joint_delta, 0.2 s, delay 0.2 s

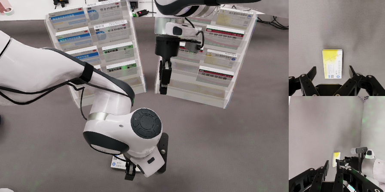R joints 27 35 18 -84 20 91 132, 350 -40 220, -65 9 -76, -76 0 65, 25. L joints -22 29 -49 -130 38 133 -2, 160 78 52, 2 19 -98, -99 13 1, 89. Camera -23 2 799, 52 3 -86, 0 -100 -4

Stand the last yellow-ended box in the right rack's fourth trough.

R499496499493500503499501 L500493499496498501503499
